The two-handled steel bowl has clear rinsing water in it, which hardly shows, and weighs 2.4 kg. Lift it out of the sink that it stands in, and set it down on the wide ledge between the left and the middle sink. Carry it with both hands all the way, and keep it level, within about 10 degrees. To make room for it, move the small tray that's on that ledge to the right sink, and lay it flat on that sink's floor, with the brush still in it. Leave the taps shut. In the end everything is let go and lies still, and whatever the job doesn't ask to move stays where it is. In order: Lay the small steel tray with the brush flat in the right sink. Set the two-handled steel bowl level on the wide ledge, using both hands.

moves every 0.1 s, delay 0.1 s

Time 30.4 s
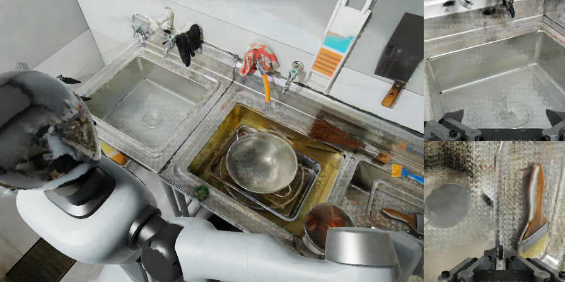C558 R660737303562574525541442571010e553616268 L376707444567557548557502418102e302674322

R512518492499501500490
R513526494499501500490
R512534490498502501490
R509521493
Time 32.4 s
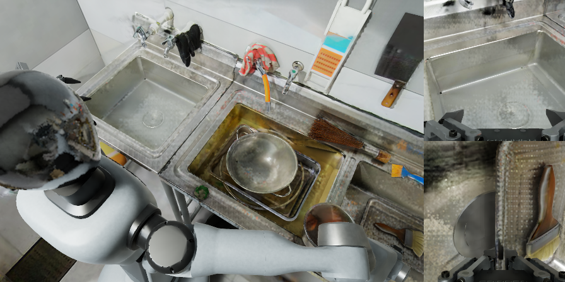C558 R670777300562576519546446571011e564652280 L376707444567557548557502418102e302674322

R498508500
R498508500
R498505500
R498503499
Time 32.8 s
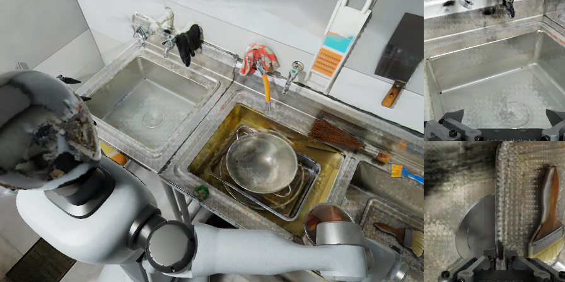C558 R670779300562576519546446571011e565654281 L376707444567557548557502418102e302674322

R498503499
R498503499
R498503499
R498502499
R499502500
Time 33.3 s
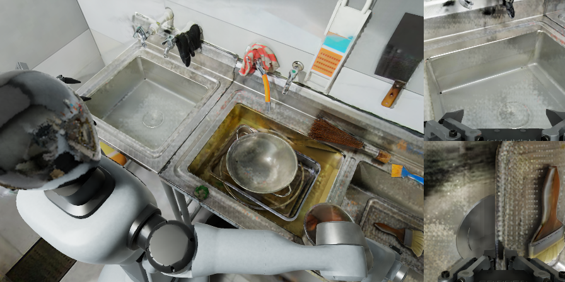C558 R670780300562576519546446571011e565654281 L376707444567557548557502418102e302674322

R499501500
hold
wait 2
R499500500499500500520
R499500500499500500520
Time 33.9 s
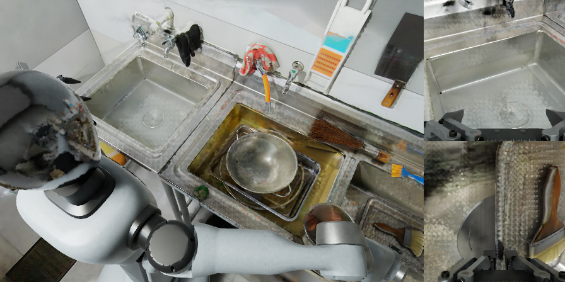C558 R669780300561577518546447571013e565654281 L376707444567557548557502418102e302674322

R500500500500500500516
R502499499
R502498499
R502499500
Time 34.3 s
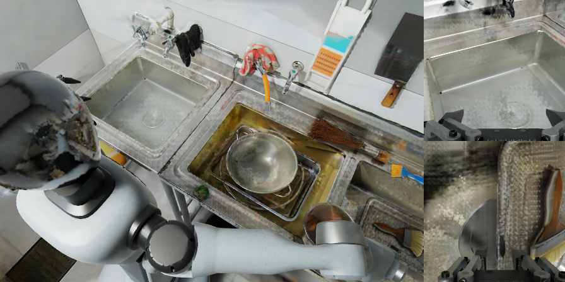C558 R669780300561577518546447572030e564653281 L376707444567557548557502418102e302674322

hold
R496482499
R491466499
R492452504500498501500
R492448509500496502500
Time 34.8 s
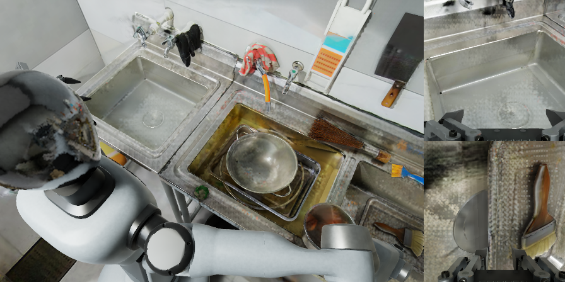C558 R667771300561577518545448573030e563645277 L376707444567557548557502418102e302674322

R495443516500495502500
R494446518499494502500
R489446520499491502500
R483447519499490502500e483461488
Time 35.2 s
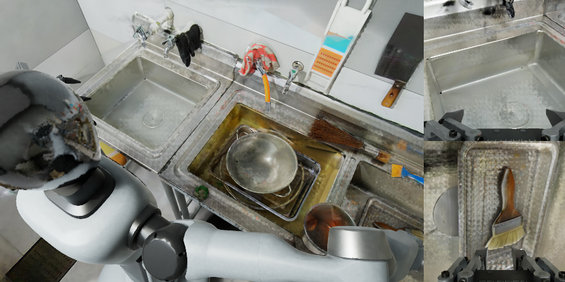C558 R664749306557579522540450577030e559628272 L376707444567557548557502418102e302674322

R474453518497489503500e481461489
R467457521497488504500
R462463524496487505500
R459468524495486505500
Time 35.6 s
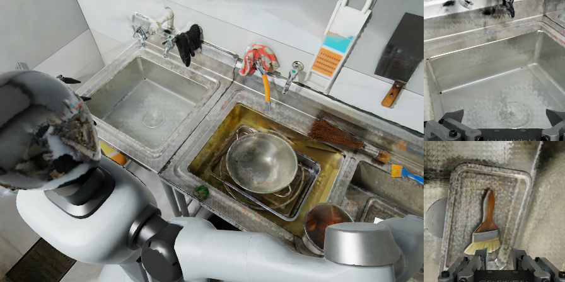C558 R653730314548583527529456585030e551612269 L376707444567557548557502418102e302674322

R463477522495487505500
R469484519495490504500
R471488517494491504500
R480492512496494502500
